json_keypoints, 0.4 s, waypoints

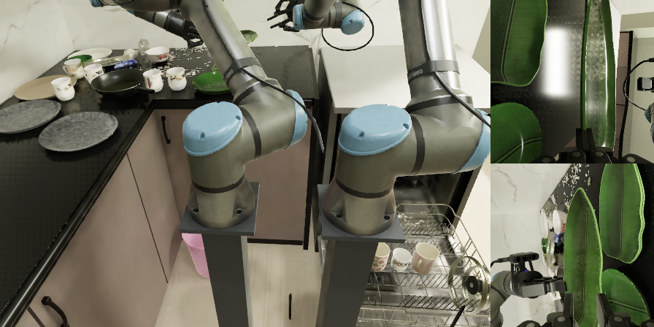R 747 67 1046, 15 90 -41, -15 -39 -91, 24. L 718 284 997, 2 -90 -43, 3 -43 90, 2. Camera -561 9 1393, 79 11 -60, 11 -99 -5
{"right": {"points": [728.7, -41.2, 1095.5, 750.5, 75.3, 1066.2, 744.0, 58.1, 1026.3]}, "left": {"points": [716.2, 392.9, 1048.0, 718.4, 279.8, 1006.5, 717.7, 289.2, 986.6]}}

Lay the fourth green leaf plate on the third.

{"right": {"points": [736.4, 11.1, 1044.8, 756.3, 127.4, 1013.6, 749.0, 109.5, 973.8]}, "left": {"points": [716.8, 391.8, 1049.1, 719.1, 279.1, 1006.7, 718.5, 287.7, 988.7]}}
